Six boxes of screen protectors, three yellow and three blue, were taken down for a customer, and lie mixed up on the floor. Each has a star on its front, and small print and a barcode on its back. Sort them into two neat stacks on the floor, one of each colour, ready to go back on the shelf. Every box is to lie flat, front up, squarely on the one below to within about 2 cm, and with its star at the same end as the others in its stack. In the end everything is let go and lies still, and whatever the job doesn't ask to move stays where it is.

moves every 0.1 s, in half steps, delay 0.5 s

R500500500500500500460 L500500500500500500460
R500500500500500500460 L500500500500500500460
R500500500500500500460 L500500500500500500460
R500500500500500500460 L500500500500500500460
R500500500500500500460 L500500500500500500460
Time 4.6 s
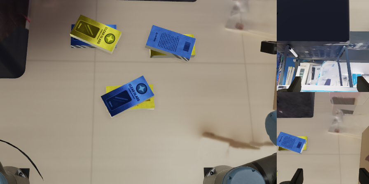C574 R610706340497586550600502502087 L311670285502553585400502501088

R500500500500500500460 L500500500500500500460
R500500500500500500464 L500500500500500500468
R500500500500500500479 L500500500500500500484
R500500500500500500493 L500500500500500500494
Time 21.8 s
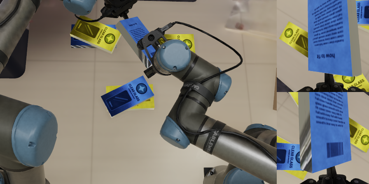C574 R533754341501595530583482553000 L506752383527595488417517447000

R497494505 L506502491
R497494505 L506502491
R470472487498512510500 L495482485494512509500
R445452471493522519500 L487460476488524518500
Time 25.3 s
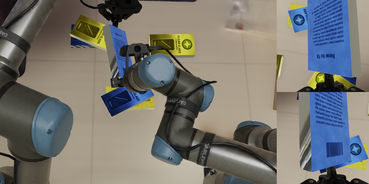C574 R505752324479595522597518516000 L497751374487595473403482483000

R477516494502512509500 L494522482498510510500
R475518492500510510500 L494522482498510510500
R477518494500510510500 L494522482498512510500
R477516494500510508500 L494518482498510510500
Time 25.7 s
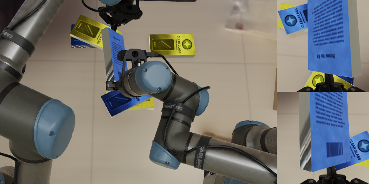C574 R500755322475594522597523510000 L495755372480594473403477490000

R477516494502512509500 L494522482498510510500
R477516494502512509500 L492522482498510508500
R477518494502512509500 L494522482498512510500
R477518494502510509500 L492522482498510510500
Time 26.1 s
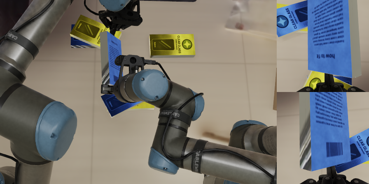C574 R496758320471593524596529504000 L494758370473593474404471496000

R477520494502512509500 L494518482498510510500
R477518494502510509500 L492522482498510508500
R477518494503512507500 L494520482498510508500
R477518494503510507500 L492520482500510508500
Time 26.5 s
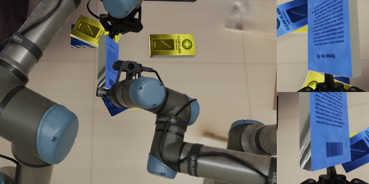C574 R491762318468591526594534498000 L493761368466591476406466502000

R476518496502512509500 L492518482500510510500
R477518494502510509500 L492520482500510510500
R478518497502512509500 L492520482500510510500
R479518495502510509500 L492522482498510508500
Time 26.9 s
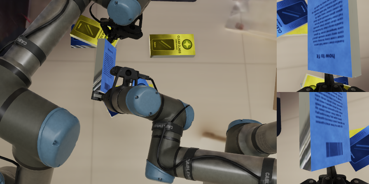C574 R487765316464589528592539492000 L491765366460589478408461508000

R478518497502512509500 L492520482500510508500
R478520497504512509500 L492518482500510508500
R476520496504512507500 L490518481500510510500
R478520497504510507500 L490520481500510510500
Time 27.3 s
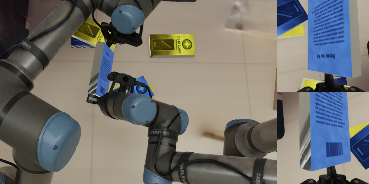C574 R483768314462587531589544487000 L490767364454587481411456512000

R479520495503510507500 L490520481500510508500
R481520495502512509500 L492520482500510508500
R478520497504512509500 L492518482500510508500
R478520497504512509500 L492518482502512509500
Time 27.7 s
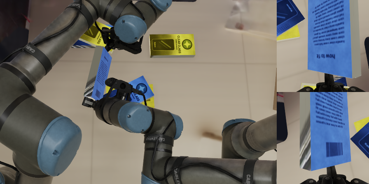C574 R478771313459584535585549481000 L489772362448584486415450518000

R476520496504510507500 L490522481502512509500
R478520497504512507500 L491520479502510509500
R478520497504512507500 L490520481500510510500
R478520497504512509500 L490518481500510508500
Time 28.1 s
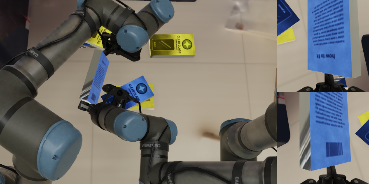C574 R473775311457581538581554477000 L487775359443581490419446523000

R480520497504510507500 L490520481502510509500
R480522497504510507500 L490522481502508509500
R480522497504512507500 L490522481502510509500
R478522499504512507500 L490522481502510509500
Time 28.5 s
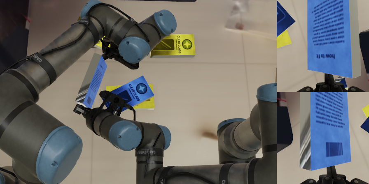C574 R469778309455578543576559473000 L486779357438578496424441527000

R478522497504512507500 L491524479502510509500
R478520499504510507500 L491522479502510509500
R480520497504510507500 L490522481502510509500
R482522500504508507500 L490524483503508507500
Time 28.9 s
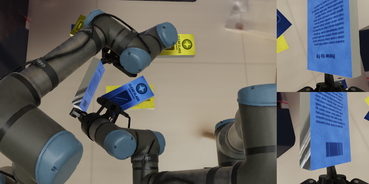C574 R465782308454575547571563470000 L484782354434575501429436530000

R485526501503508505500 L491526486501506506500
R487530501503508505500 L491530486501506504500
R493530503501506502500 L495534488
R497532503 L496536491
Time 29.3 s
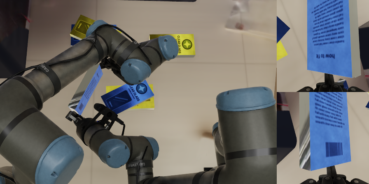C574 R461785307454572552567567467000 L483785352431572506434433533000

R501532504 L497538495
R503534505 L497536495
R503528505 L497530495
R503522505 L497522495
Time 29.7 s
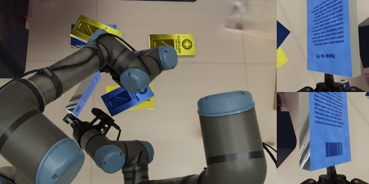C574 R457791306453569555562570465000 L482790350428569512438430534000

R503514503 L497516495
R501510502 L499514498
R500506500 L498510500
R499504498 L500508502
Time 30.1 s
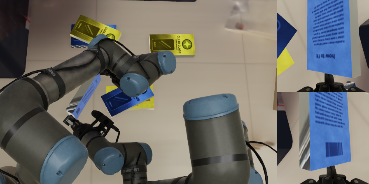C574 R457796306453569555562570465000 L482796349428569512438429534000

R496500493 L504502507
R493498488 L507498512
R492452490 L504452509
R495404495 L499408504
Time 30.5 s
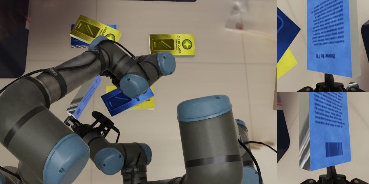C574 R457798306453569555562570465000 L482798349428569512438429535000

R496392499 L498400501
R498420500 L500424502
R498462500 L498464501
R498482500 L498482500
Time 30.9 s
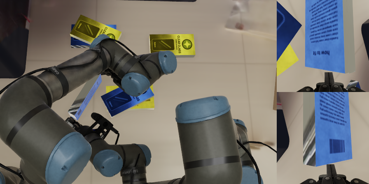C574 R456798305454569556562570465000 L483798351428568512439429535000

hold
hold
hold
R505474530500502492500 L498476524496500493500
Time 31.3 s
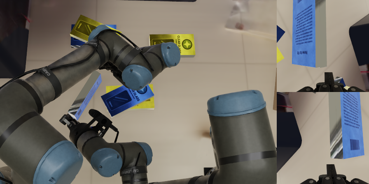C574 R456783304454569556562570465000 L483783351428568512439429535000

R512450562498504481500 L499452549492500484500
R517428592496506472500 L499428572490500475500
R519426595495506470500 L501424572490500473500
R515438582496504474500 L501436564491500475500
R513450565497502479500 L501450549494500480500
R510472545497502485500 L500472535495500486500
